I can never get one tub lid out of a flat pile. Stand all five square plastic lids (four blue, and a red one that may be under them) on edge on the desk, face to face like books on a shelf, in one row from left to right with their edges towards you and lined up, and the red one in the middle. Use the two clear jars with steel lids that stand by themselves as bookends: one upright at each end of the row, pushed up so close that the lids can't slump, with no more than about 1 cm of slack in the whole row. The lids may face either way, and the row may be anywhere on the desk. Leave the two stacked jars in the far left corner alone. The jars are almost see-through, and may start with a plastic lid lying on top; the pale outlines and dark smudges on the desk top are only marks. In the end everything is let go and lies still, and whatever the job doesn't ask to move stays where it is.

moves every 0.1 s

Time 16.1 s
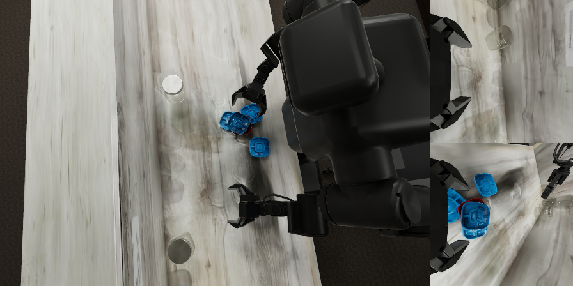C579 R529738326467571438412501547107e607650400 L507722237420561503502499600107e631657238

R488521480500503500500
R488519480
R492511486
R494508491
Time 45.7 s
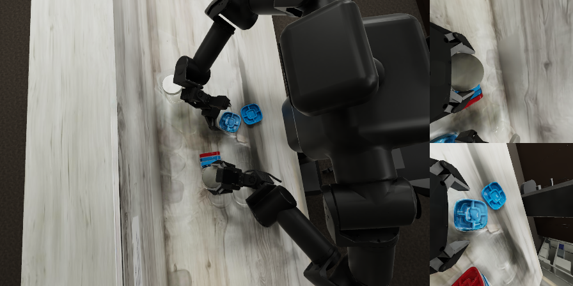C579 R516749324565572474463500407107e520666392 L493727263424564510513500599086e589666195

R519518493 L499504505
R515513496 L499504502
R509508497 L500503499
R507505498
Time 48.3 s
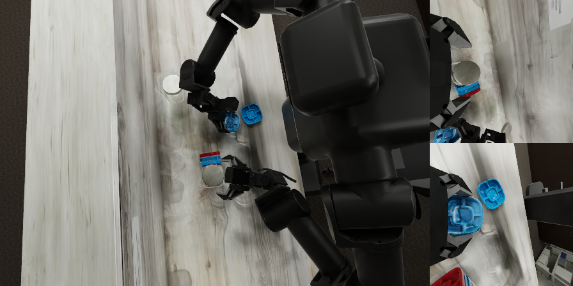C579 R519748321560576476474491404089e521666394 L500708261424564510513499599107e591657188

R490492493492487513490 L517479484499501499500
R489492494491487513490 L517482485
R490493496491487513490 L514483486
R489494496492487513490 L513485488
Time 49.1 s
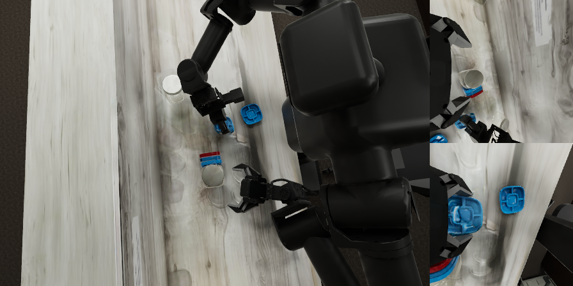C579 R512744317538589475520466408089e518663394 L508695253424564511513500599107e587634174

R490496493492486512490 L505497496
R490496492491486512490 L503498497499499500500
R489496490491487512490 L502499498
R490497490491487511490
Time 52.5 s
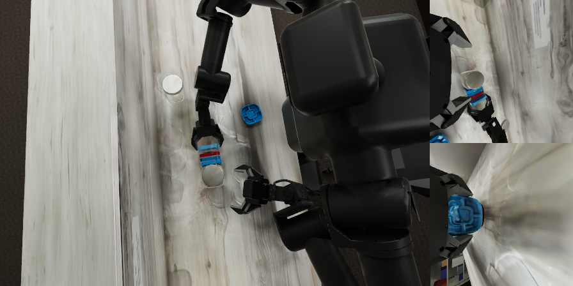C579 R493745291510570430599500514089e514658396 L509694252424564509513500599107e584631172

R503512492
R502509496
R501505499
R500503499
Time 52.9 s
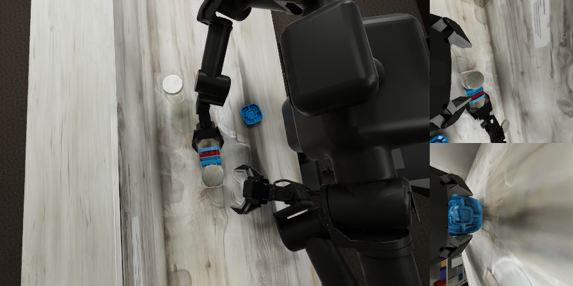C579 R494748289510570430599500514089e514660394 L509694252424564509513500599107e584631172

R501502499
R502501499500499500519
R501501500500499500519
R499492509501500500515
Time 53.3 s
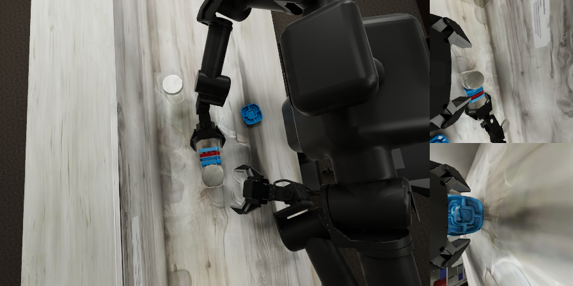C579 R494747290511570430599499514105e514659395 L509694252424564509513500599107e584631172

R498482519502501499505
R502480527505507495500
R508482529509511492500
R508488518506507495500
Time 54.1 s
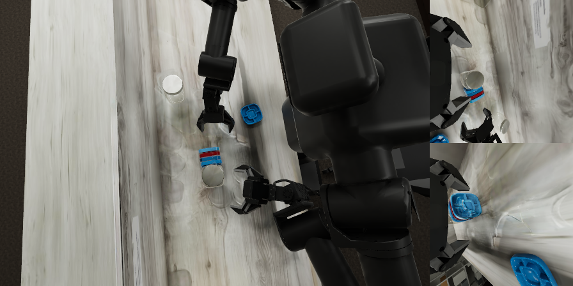C579 R502739306511580441598482493107e517651406 L509694252424564509513500599107e584631172

R522497520511509491500
R524497520512510489500
R522498518512510490500
R521499515513510490500
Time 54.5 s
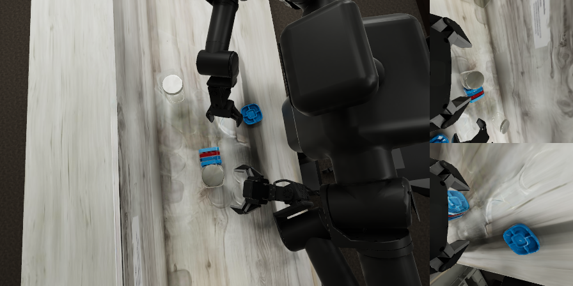C579 R513738316516588456591469472107e518652407 L509694252424564509513500599107e584631172

R521500512513509489500
R516501509513509490500
R515502509513509490500e501516486
R514503508513509490500e500515484
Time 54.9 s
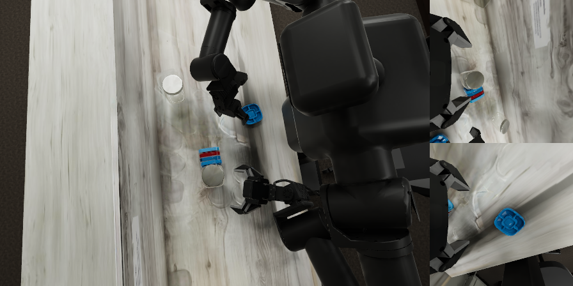C579 R521738321525592471580463453107e518657402 L509694252424564509513500599107e584631172

R513504507514509490500
R511505506515508490500
R510505506515508490500
R509505506515508491500
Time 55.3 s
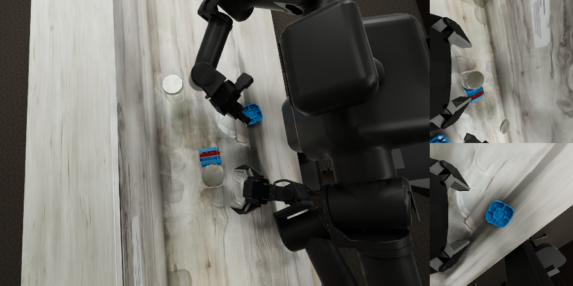C579 R526740323537592487567464435107e516660395 L509694252424564509513500599107e584631172

R508505507515508491500
R507505507516508491500
R506505507516507492500
R506505506516507492500
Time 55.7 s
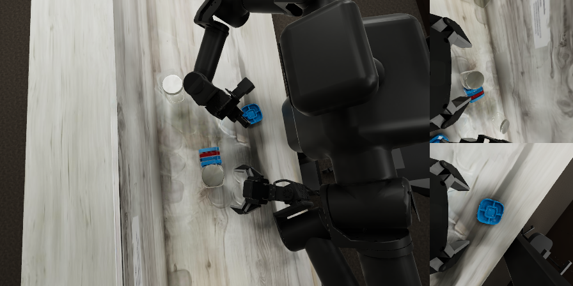C579 R529741326547588501556471422107e512661390 L509694252424564509513500599107e584631172

R506504506516507492500
R506504507517507493500
R505503506516507494500
R503502504509504496500
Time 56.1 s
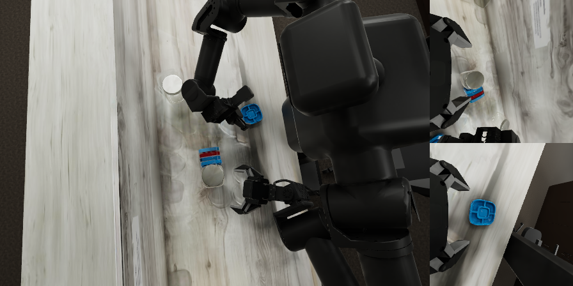C579 R532742329558580516543486411107e510662385 L509694252424564509513500599107e584631172

R502502503507503497500
R503501504510504497500
R504501504511504496500
R504500504509504496500
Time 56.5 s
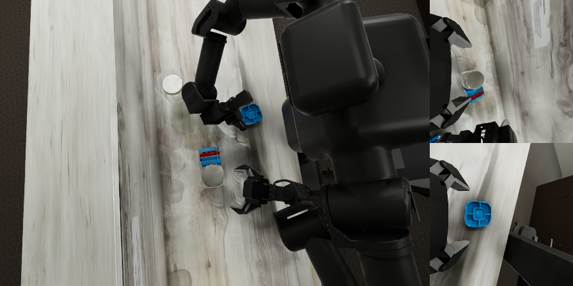C579 R534742330564573522537496407107e510663383 L509694252424564509513500599107e584631172

R503501504508504497500
R502501502505502499500e494496496
Re494495497
R498499500
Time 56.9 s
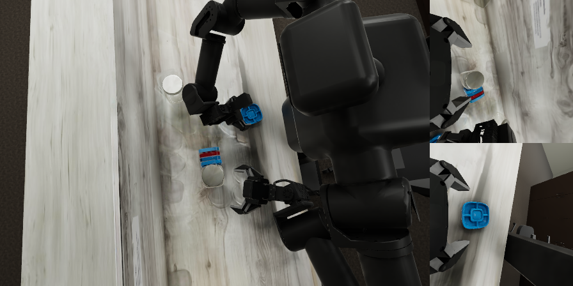C579 R535742331566571525534501406107e509662382 L509694252424564509513500599107e584631172

hold
hold
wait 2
R508510503
R516519506500499500500
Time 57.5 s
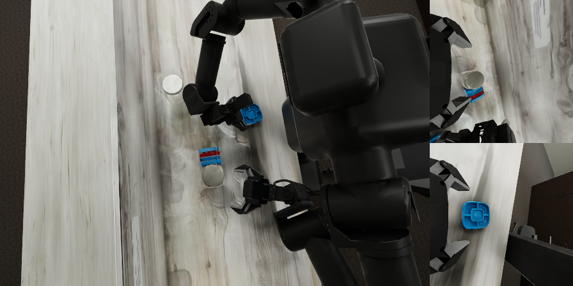C579 R536745331565572525535501406107e509663382 L509694252424564509513500599107e584631172

R522523509
R521521507
R514513505
R511510504
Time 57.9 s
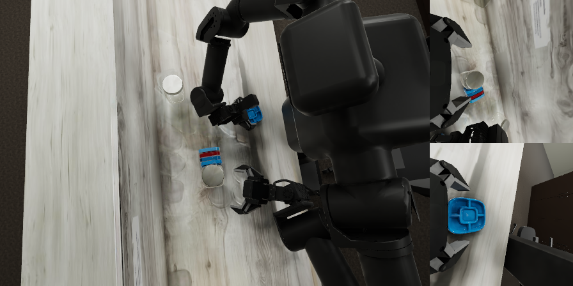C579 R542752334566571525535501406107e512666381 L509694252424564509513500599107e584631172

R510511504
R510508504
R507505502
R503503501500499499472
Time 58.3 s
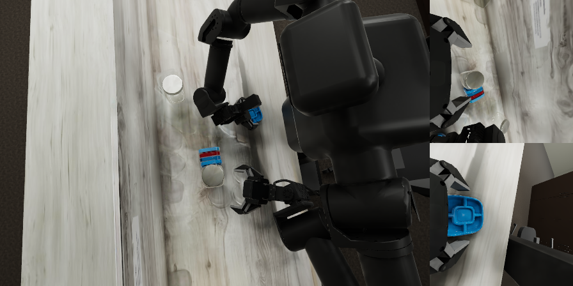C579 R545754335566571525535501407104e514667381 L509694252424564509513500599107e584631172

R502502501500499500472
R502501500500500500479
R501500501500500500490
R501489502500500500490
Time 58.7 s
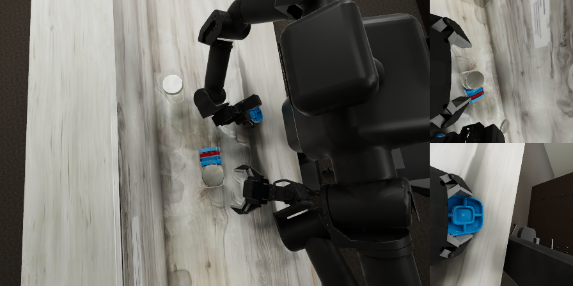C579 R546754335566571526536500407089e514667381 L509694252424564509513500599107e584631172

R501477501500500500490
R499483500
R498495500
R498500501
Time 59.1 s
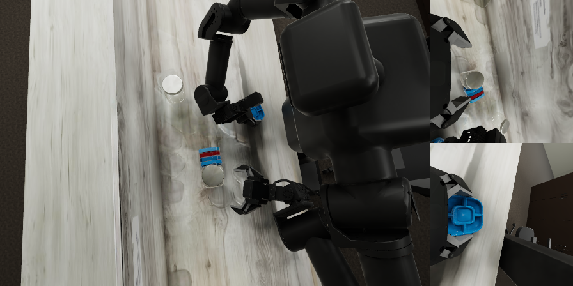C579 R546749335566571526536500407089e513665384 L509694252424564509513500599107e584631172

R498500501
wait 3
R491498496497498503490
R482497491493496505490
R473493487488493508490
R468491486486492511490
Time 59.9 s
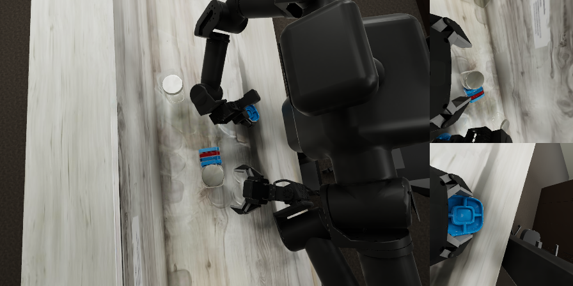C579 R538747332557579521544493410089e511663384 L509694252424564509513500599107e584631172

R468490486486491511490
R469491487486491511490
R470492486486491510490
R470493487486490510490
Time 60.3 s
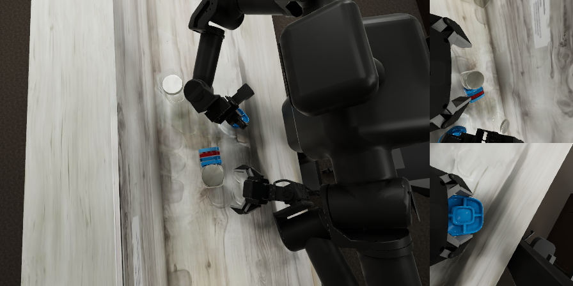C579 R527744327543589512556484418089e508659386 L509694252424564509513500599107e584631172

R471495486486490511490
R473495485486490510490e501499503
R475496485486490509490
R477497484486490509490
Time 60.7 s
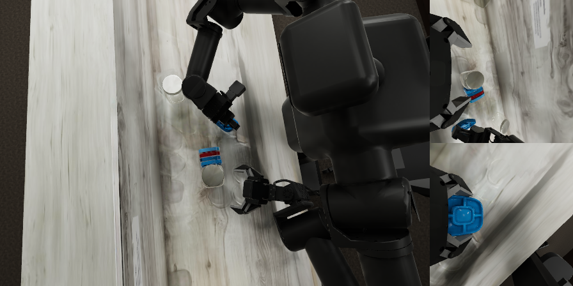C579 R514743321526596497572478434089e507658387 L509694252424564509513500599107e584631172

R479497484486489509490
R480496483486489509490
R481496484487489509490
R483497484487489509490
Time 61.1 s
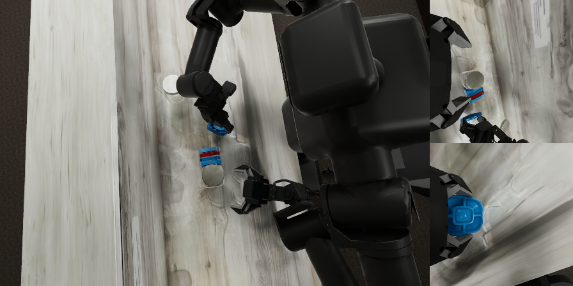C579 R505742314515597481585478452089e507657389 L509694252424564509513500599107e584631172

R484497484487489508490
R485496485486488508490
R487497486486488508490
R489498488487488508490
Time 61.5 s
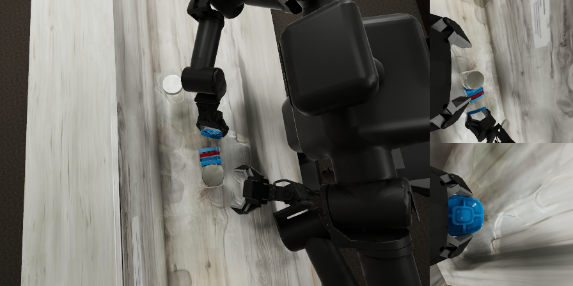C579 R498741308508593465593480469089e508654393 L509694252424564509513500599107e584631172

R491499488487488508490
R493500489487488507490
R495502491487487507490
R496502492489488506490
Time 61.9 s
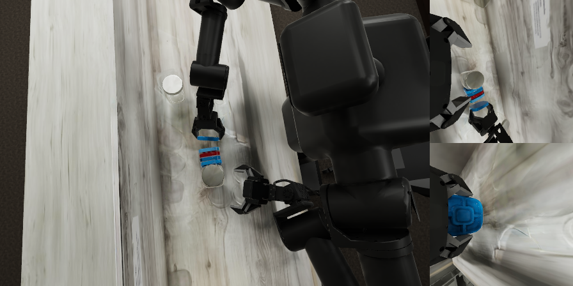C579 R494740302506584446599488492089e509651399 L509694252424564509513500599107e584631172

R499503497494493503490
R499503497493494503490
R499503496492493504490
R501506498493493503490
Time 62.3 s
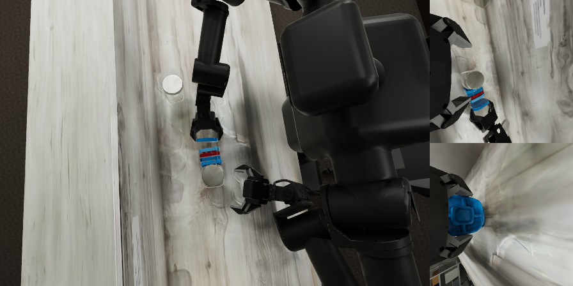C579 R492741299507578437600494504089e510650400 L509694252424564509513500599107e584631172

R503504498495495501490
R503505499495496502490
R503505497493494503490
R504508498493493502490
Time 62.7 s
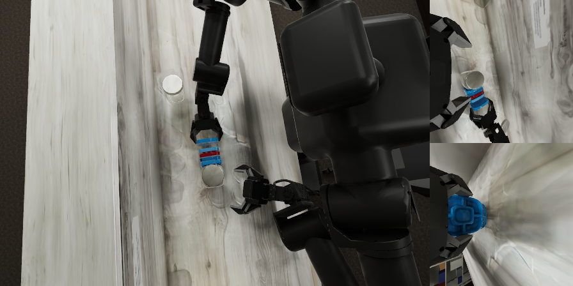C579 R492741298509572431599499512089e512651401 L509694252424564509513500599107e584631172

R503506500497496501490
R503504500
R503500499
R503500499
R503500499
R502501500
R502501500
R502501499
R502501499
R502501499
R502500499
R502500499
R502500500
R502500500
R502504495
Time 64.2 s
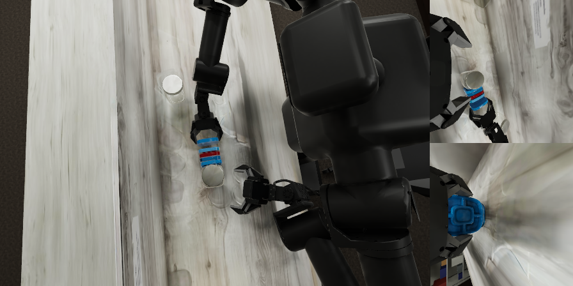C579 R492743298510571430599500514089e512652400 L509694252424564509513500599107e584631172

R502509491
R503511490
R503511492
R503508496
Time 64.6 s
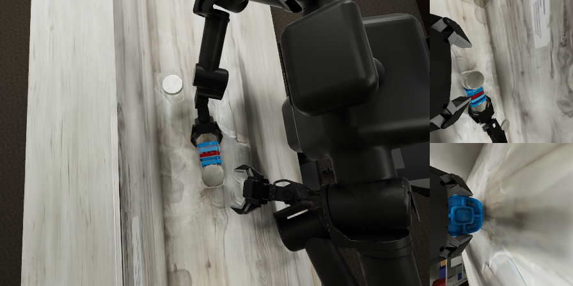C579 R492746294510571430599500514089e511655397 L509694252424564509513500599107e584631172

R503505499
R502503500
R502502499
R502501499500500500519
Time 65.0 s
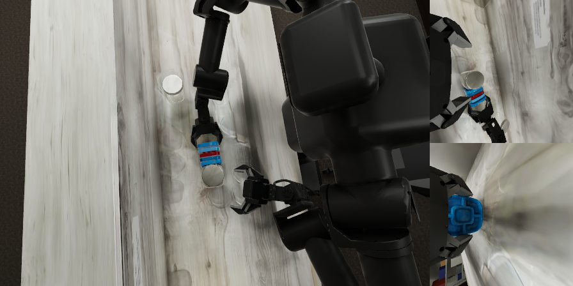C579 R492747294510571430599500514090e511655397 L509694252424564509513500599107e584631172

R502501499500500499519
R501492508499501498515
R499483517499501498505
R496481521499507493500
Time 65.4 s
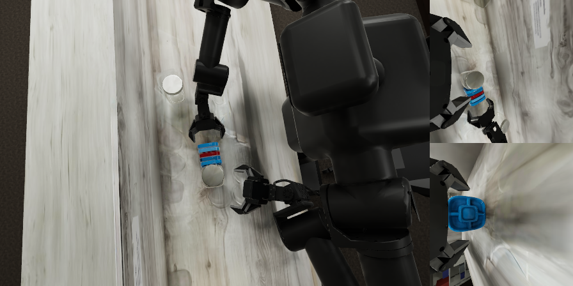C579 R493745298511570430599498513107e512653400 L509694252424564509513500599107e584631172

R495483519497512488500
R496487519497513487500
R497491520497513486500
R497492519497513486500
